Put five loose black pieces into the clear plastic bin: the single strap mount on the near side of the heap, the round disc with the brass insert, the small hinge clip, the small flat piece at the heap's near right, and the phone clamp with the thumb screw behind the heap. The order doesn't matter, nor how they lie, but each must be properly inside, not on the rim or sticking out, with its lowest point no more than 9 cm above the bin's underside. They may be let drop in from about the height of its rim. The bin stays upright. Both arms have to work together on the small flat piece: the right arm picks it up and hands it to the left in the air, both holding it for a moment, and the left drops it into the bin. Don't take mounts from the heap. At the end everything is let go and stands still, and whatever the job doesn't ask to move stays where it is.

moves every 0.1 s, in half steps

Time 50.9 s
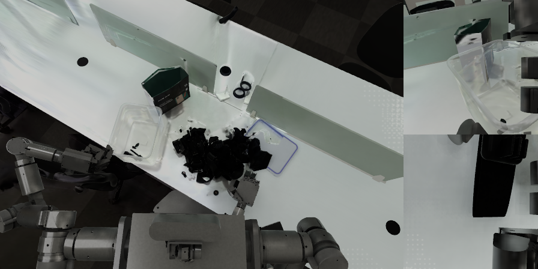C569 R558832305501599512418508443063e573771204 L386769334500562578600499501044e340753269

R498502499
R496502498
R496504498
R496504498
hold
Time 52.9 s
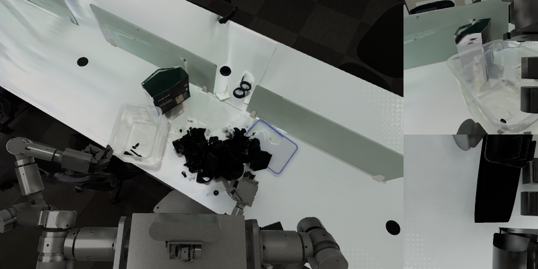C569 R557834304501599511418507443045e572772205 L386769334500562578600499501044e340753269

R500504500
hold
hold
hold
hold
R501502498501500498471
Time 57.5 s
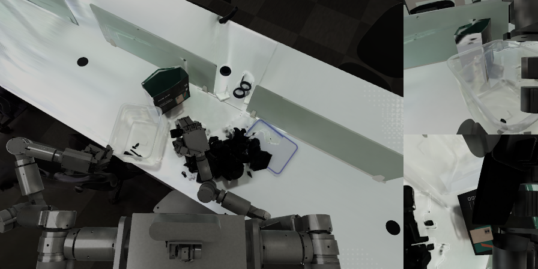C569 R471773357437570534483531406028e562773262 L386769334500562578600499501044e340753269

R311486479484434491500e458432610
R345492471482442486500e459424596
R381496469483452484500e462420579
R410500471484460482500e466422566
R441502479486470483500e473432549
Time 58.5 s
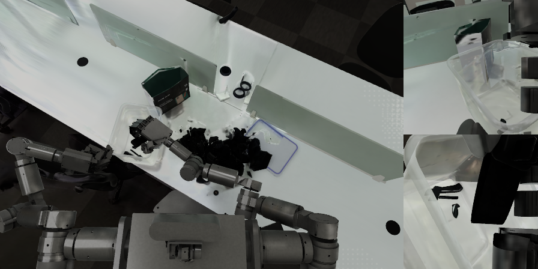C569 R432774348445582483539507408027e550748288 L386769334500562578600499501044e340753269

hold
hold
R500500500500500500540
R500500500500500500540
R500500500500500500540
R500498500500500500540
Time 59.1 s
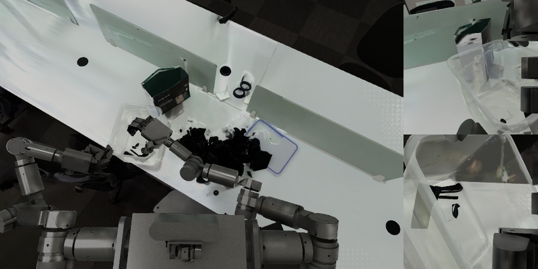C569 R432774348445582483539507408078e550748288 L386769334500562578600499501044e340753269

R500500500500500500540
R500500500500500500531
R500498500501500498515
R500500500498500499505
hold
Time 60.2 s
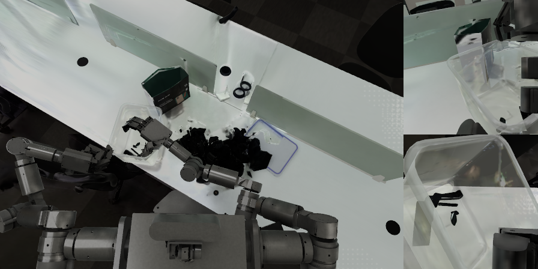C569 R432773346443580481539506408117e551751286 L386769334500562578600499501044e340753269

R505510457486498512500e520544474
R510512446484498517500e525554463
R515508439481496520500e528560453
R522508433479498519500e531564442
R531502428477500523500e536564431
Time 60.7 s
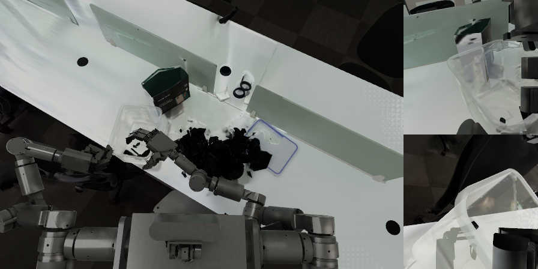C569 R436774330431565467541497409117e559766274 L386769334500562578600499501044e340753269

R539496428476500525500e540562421
R548490427477500523500e541558413
R552484433479502524500e540548411
R557480437479504524500e541538409
R560478445481504520500e538530410
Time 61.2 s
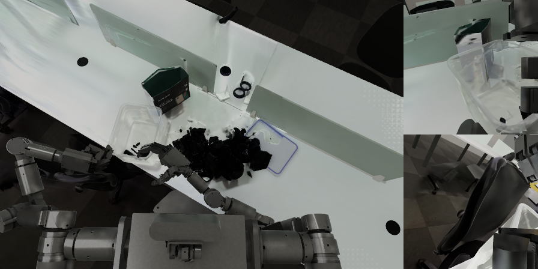C569 R450770312418540458541489409117e569779252 L386769334500562578600499501044e340753269

R560476451481504518500e536522415
R556478461485506515500e532514425
R546480468487504514500e526508439
R535482478491502511500e519504456
R522490490496502505500e511502474
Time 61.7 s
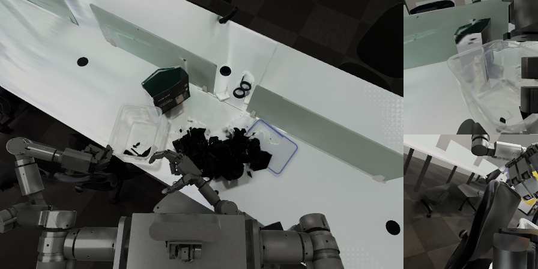C569 R462764304413525458539483410117e576782236 L386769334500562578600499501044e340753269

R508496497e504500491
hold
hold
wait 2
R512522498501504494500e513502490
R547578492503512477500e539504460
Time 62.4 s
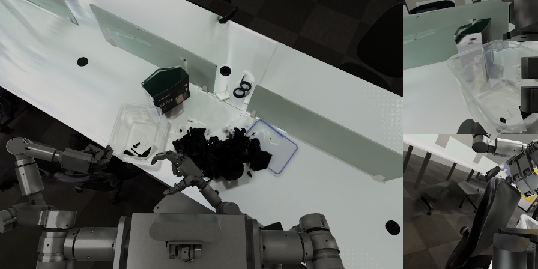C569 R465768303413529460536482408117e580781231 L386769334500562578600499501044e340753269

R593636475506522459500e572500422
R638672452511526444500e600488397
R668678426516522433500e620468386
R684648415520516428500e624448392
R682610410522510429500e622432406
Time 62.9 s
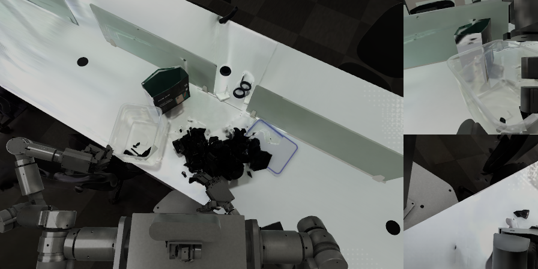C569 R506809287439578485506485401117e606774207 L386769334500562578600499501044e340753269

R654566418519504441500e604430429
R615532438516498457500e580440454
R570512462511498474500e550460475
R528504486504500491500e519484491
R504500495
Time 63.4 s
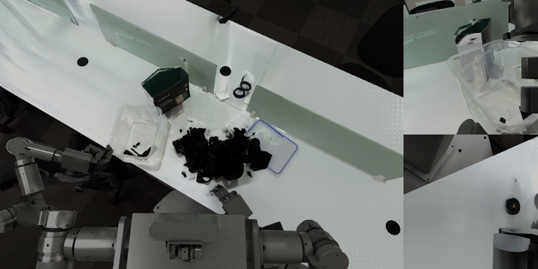C569 R528816276463593494503495400117e622763196 L386769334500562578600499501044e340753269

hold
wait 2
R499512497498500495500
R500524496498500490500
R498526495496502490500
R498526495496502490500
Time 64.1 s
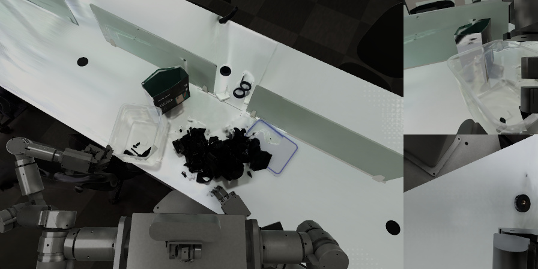C569 R528820276470595493502493400117e618763194 L386769334500562578600499501044e340753269

R498526495496502494500
R499526497497502497500
R501526498498500495500
R500524500
R498522506
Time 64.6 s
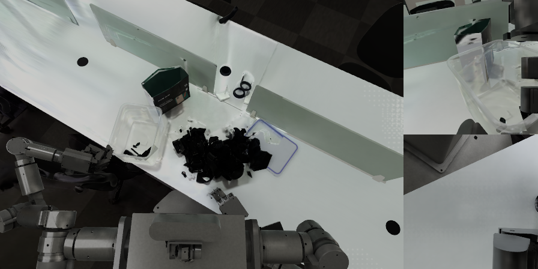C569 R527827275474596491501491400117e615764194 L386769334500562578600499501044e340753269

R498522510e489512511
R498518506e490508504
R499512502
R504508495
R508508491
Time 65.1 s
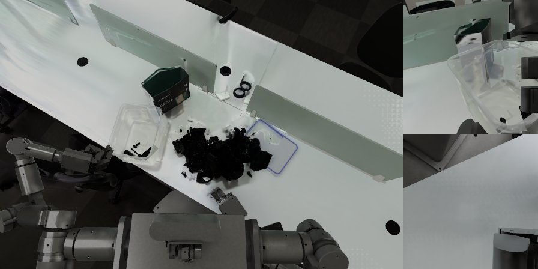C569 R527831275473596491501491400118e614766196 L386769334500562578600499501044e340753269

R508508486
R509510484
R508506482
R505504474
R504504476
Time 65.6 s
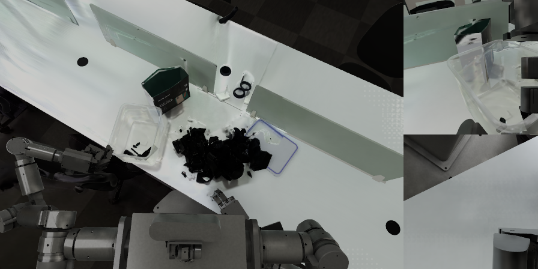C569 R529832271474596492500492400121e617765196 L386769334500562578600499501044e340753269

R502502475
R503502473
R503502473
R501488487e497486481
R500476496e495482476
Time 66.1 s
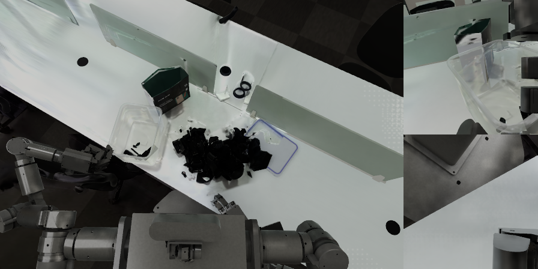C569 R530831265474596491501491400120e618762193 L386769334500562578600499501044e340753269

R500462500
R500454500
R494440504
R491428511
R495456507
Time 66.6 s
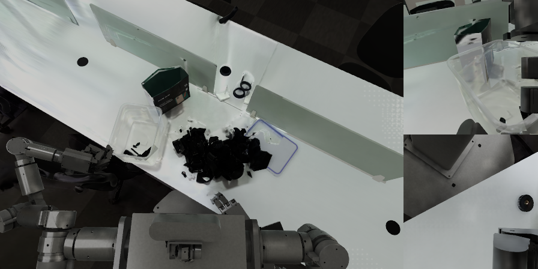C569 R529817267474596491501491400119e616755185 L386769334500562578600499501044e340753269

R499490502
hold
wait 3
R506500502e501498498
R521504507502502501500e523504512
R541510515506502502500e554510536
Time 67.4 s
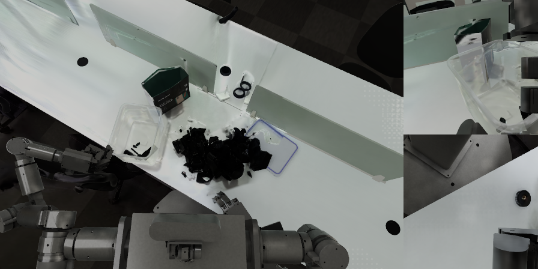C569 R532816268473596492500492400119e619754187 L386769334500562578600499501044e340753269

R562508528511502505500e578512557
R577502544517502507500e592508574
R583490559520500509500e597502589
R588476570524496510500e599492601
R582462572524494510500e589480603
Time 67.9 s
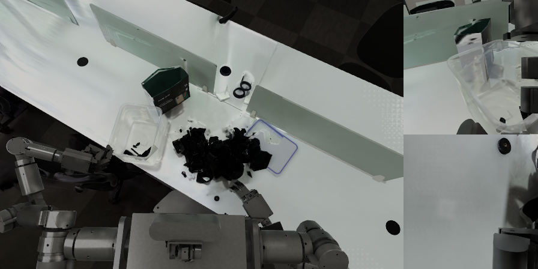C569 R553813282464593507500508400119e642755207 L386769334500562578600499501044e340753269

R574450571524492510500e576472597
R559448560521490513500e558470583
R544456545518492510500e540474565
R526472526511494505500e522482540
R509488510e509492515
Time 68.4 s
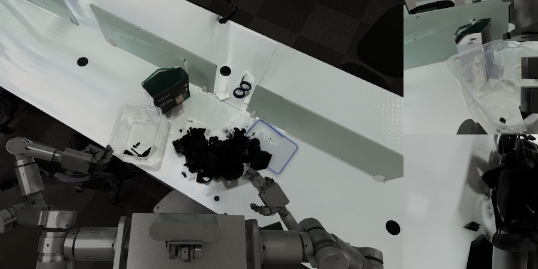C569 R565803294455587518505523403119e655749226 L386769334500562578600499501044e340753269

hold
hold
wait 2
R512522507492494492500e512488523
R545566521477482473500e537456577
R577588535468474458500e548426612
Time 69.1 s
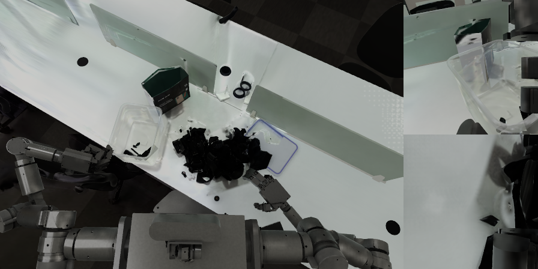C569 R572812297466594504517510402119e659744234 L386769334500562578600499501044e340753269

R572564531475480466500e533434590
R535524515491494485500e512470538
R507504503
hold
hold
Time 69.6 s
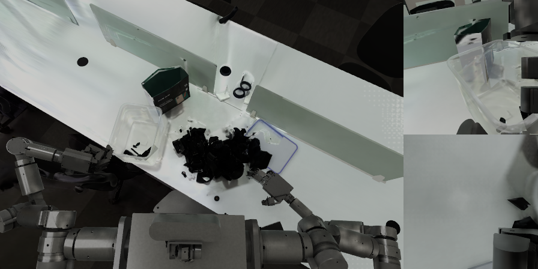C569 R578818300477597495523501403119e663736244 L386769334500562578600499501044e340753269

hold
R500512504494500498500
R499524506487498495500
R499526508487498495500
R500516504493500497500
R500516504494500498500
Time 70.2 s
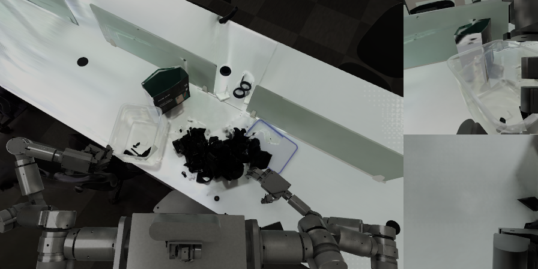C569 R578822302480597487524492403119e662738245 L386769334500562578600499501044e340753269

R498524504494500498500
R498526504494500498500
R498524506
R496522509
R497516507
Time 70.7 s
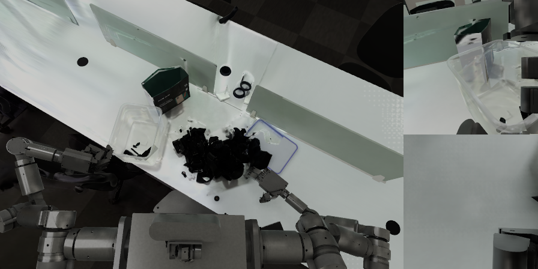C569 R578829303481597484523489403119e660742244 L386769334500562578600499501044e340753269

R499512502e496508509
R504510495e500500511
R508508491
R511508489
R512508488
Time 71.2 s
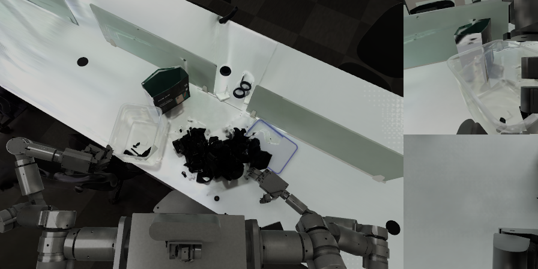C569 R579831302480597485523490403120e660743244 L386769334500562578600499501044e340753269

R501504483501508498500
R490502476501518498500
R488502473497520501500
R493502482497512501500
R490502483499512502500
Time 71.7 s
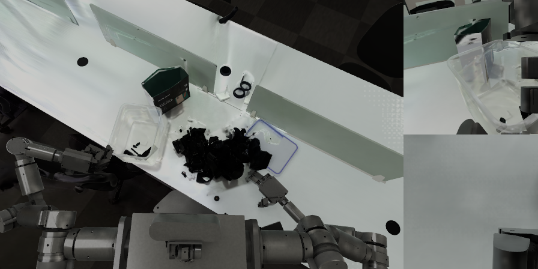C569 R578831297480597489511491401121e658746237 L386769334500562578600499501044e340753269

R486502477499518502500
R486502472497520501500
R485502474497522501500
R484502476499522502500
R484502476499520502500
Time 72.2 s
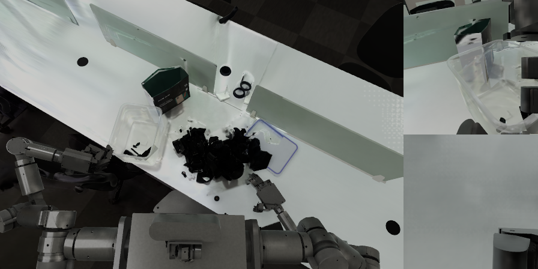C569 R574831292478597493492491401121e653752225 L386769334500562578600499501044e340753269

R483502478497520501500
R482502477497522501500
R483502478499520502500
R483502480499520502500
R483502478500522500500
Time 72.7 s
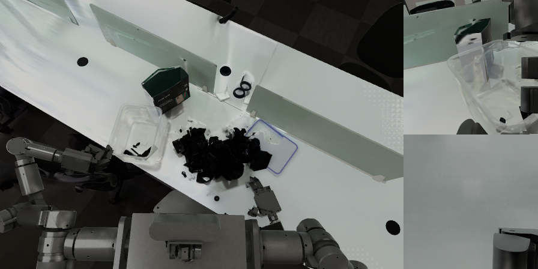C569 R570832286477597497473490404122e642758212 L386769334500562578600499501044e340753269

R486500483499520502500
R484500482499520502500e448512449
R481502479500524500500e434514441
R485502485498518499500
R487500486497520501500
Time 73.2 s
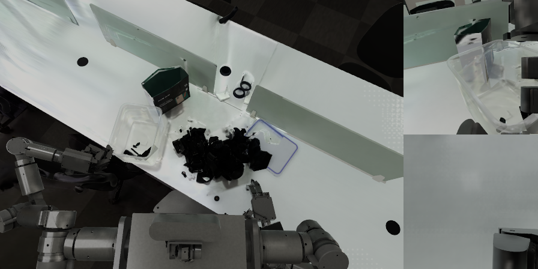C569 R566832282477597501455490411122e628761199 L386769334500562578600499501044e340753269

R482500481499526502500
R486502487499518502500
R487502490500518500500
R483500484500526500500
R479500482499530502500e408502465
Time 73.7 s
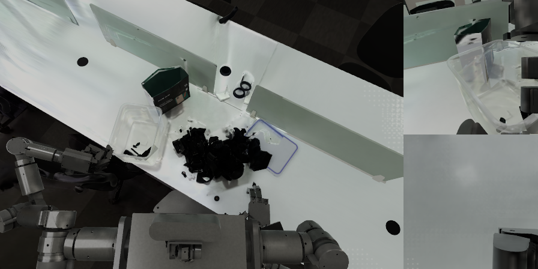C569 R562832278477597506437490423122e611763192 L386769334500562578600499501044e340753269

R478502484500530500500e408500472
R480502485498532499500
R483500488500532500500
R483500488500530500500
R485500489499530502500
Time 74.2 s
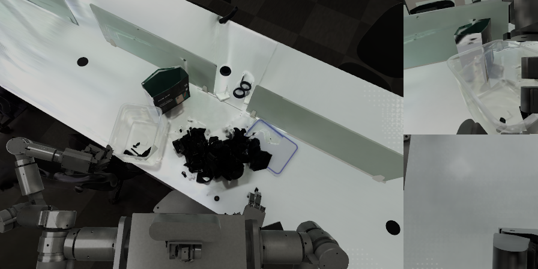C569 R557832274479597513418489444122e590763188 L386769334500562578600499501044e340753269

R490488493499518502500
R496476498
R500464500
R500454500
R493440506
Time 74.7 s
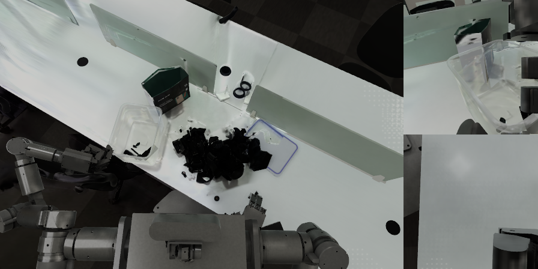C569 R556823273480597512415488449119e585760185 L386769334500562578600499501044e340753269

R489426511
R492454508
R497490501
hold
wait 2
R501498503501498498500e504502502
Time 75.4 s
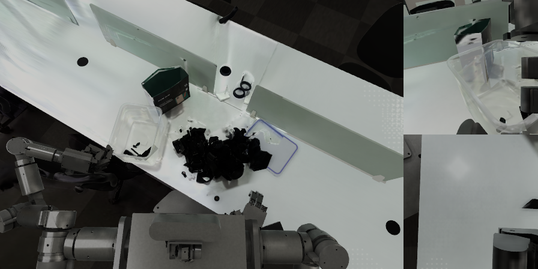C569 R555815275479597513415489449119e586758183 L386769334500562578600499501044e340753269

R499496508505492498500e518506503
R495492517513484501500e535512509
R492488523518476499500e553518514
R488484528523470497500e567522522
R485482531525464498500e578524531
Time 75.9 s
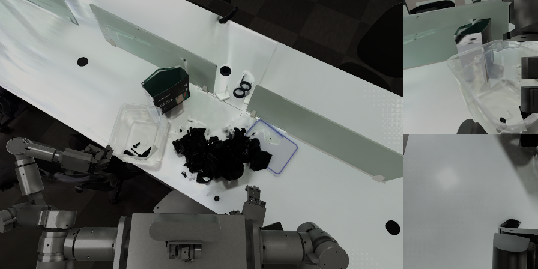C569 R553813280476594523427498432119e598762187 L386769334500562578600499501044e340753269

R486480529526458496500e591524541
R485478526528452495500e600520551
R484480523529446493500e609516566
R486484518528444490500e611508577
R491490511525444487500e607498585
